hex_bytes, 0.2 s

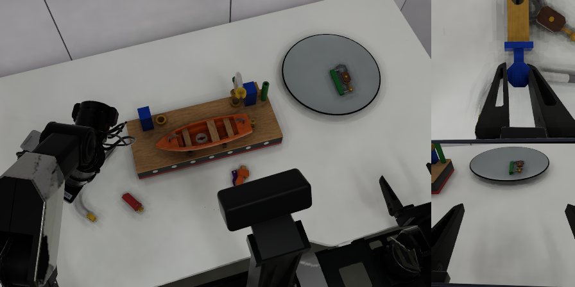R 360 805 337, -29 7 96, 96 5 28, 96. L -287 859 354, -41 89 18, 44 2 90, 22. Camera 902, 0 89 45, 100 0 0

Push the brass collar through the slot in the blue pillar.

8008008008008008000008288517CE6EE7F595AFFF
